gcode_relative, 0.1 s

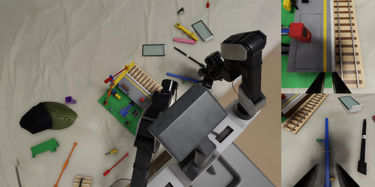R 216 -323 57, 29 17 -94, 53 -85 0, 33. L 268 -74 32, 15 1 -99, 9 -100 0, 13. Camera 207 104 1060, 15 -14 -98, -67 -74 0

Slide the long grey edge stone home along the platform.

T1 G91 G1 X0.0 Y0.0 Z0.0 A0.0 B0.0 C0.0 S33.5
T2 G91 G1 X-1.7 Y0.2 Z2.2 A0.0 B0.0 C0.0 S12.0
